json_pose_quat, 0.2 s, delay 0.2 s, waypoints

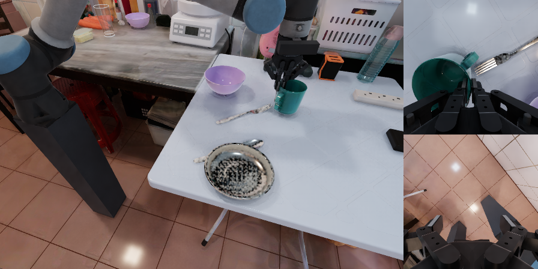R 324 -247 302, 0 -1 -100, -68 -74 1, 85. L 767 482 96, 7 -1 -100, -98 -17 -7, 6. Camera 677 -130 439, -18 67 -72, 96 28 2
{"right": {"position": [0.324, -0.247, 0.302], "rotation": [0.003, 0.932, -0.363, -0.001], "gripper": 0.085}, "left": {"position": [0.767, 0.482, 0.096], "rotation": [0.020, -0.766, 0.642, -0.029], "gripper": 0.006}}

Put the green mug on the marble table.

{"left": {"position": [0.768, 0.481, 0.107], "rotation": [0.018, -0.767, 0.641, -0.030], "gripper": 0.000}}
